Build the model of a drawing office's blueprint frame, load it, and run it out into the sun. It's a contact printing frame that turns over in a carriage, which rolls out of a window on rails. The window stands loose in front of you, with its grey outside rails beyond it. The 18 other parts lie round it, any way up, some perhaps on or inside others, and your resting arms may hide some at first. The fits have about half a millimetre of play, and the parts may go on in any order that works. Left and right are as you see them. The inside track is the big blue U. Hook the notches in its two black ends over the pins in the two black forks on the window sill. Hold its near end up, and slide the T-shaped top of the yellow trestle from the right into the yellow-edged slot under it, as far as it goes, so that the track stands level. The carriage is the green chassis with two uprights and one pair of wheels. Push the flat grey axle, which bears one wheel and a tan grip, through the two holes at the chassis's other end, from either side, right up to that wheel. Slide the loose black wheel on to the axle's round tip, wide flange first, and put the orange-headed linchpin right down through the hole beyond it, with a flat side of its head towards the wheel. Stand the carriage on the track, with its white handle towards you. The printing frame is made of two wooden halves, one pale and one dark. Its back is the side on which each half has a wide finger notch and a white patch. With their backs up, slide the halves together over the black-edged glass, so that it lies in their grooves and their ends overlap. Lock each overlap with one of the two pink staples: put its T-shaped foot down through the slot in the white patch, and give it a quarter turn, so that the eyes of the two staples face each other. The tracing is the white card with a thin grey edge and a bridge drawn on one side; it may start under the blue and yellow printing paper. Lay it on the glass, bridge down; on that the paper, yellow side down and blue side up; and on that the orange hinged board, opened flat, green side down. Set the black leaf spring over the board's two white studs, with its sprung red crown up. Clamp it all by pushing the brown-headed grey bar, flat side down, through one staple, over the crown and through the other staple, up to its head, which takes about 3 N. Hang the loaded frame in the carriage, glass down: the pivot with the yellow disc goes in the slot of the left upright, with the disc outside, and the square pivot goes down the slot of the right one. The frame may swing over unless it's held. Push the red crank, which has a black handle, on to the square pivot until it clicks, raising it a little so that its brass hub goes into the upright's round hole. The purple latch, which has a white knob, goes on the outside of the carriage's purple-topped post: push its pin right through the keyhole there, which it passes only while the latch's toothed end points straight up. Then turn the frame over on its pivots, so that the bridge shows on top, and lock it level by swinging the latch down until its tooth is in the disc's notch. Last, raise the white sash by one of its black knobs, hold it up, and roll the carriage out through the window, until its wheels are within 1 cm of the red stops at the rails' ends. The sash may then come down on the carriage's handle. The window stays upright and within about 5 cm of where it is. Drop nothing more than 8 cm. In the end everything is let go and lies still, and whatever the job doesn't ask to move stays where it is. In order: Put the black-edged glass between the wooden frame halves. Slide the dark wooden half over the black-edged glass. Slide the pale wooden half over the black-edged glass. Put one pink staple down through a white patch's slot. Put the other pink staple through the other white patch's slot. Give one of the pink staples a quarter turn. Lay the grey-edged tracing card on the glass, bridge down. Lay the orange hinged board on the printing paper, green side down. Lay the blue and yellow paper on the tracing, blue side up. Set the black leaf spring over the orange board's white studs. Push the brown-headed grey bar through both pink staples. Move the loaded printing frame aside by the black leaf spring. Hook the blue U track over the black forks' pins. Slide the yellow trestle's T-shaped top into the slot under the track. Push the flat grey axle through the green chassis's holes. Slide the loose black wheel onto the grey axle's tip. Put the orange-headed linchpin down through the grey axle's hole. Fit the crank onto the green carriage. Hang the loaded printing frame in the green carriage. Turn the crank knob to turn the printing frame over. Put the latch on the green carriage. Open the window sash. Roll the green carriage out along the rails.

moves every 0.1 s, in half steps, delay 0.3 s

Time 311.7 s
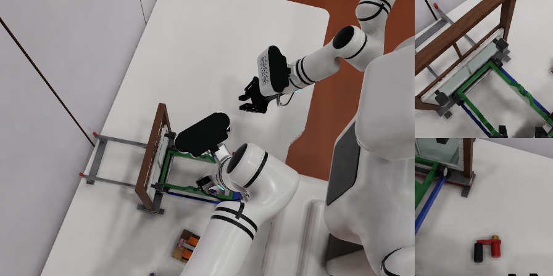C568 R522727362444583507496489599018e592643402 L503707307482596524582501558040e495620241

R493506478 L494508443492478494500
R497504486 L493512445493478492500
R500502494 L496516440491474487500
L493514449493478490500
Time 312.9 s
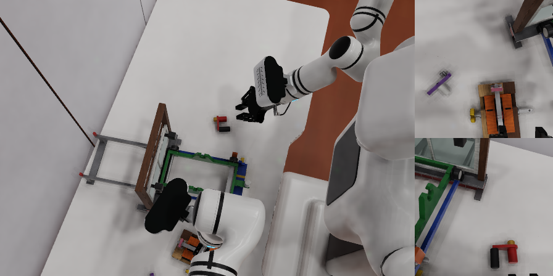C568 R521727358444583506495490599018e590646399 L502716277495600503551500586040e497620225

L499508490500492496500
L497508492500494498500
L496508494500492498500
L497508492498492496500
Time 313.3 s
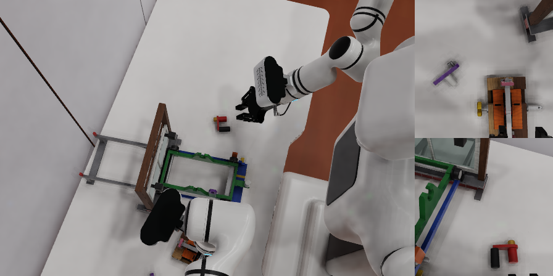C568 R521727358444583506495490599018e590646399 L502718274498600501545500589040e498621223

L496504496
hold
Le504508496
Le504508496
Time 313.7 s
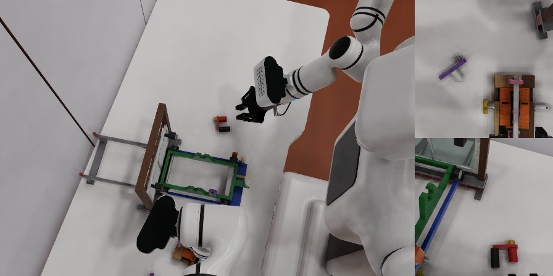C568 R521727358444583506495490599018e590646399 L501720272500600499541500591040e498622222

hold
L498500504
L496500504
L498498504
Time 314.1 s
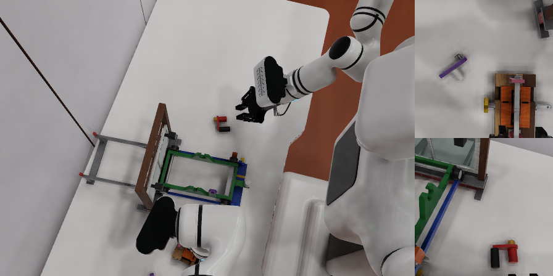C568 R521727358444583506495490599018e590646399 L501720272501600499541500591040e499623221

L498498504
L498498504
L498498504
L498498504
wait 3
R482512497 L490520505500500500483
R468520496500502500500 L483536509500500500483
R464518492 L486540507500500500489
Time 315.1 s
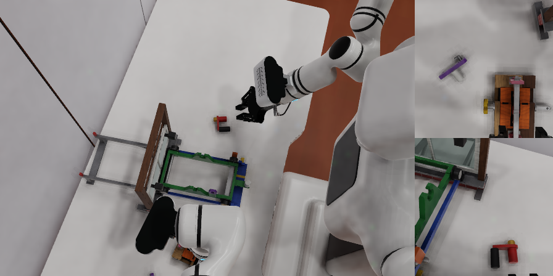C568 R521727358444583506495490599018e589647398 L501719272500600500541500591040e499623222

R478508493 L496524506
R484508495 L498520502
R486512497 L496522500
R486512497500502500500 L496522500
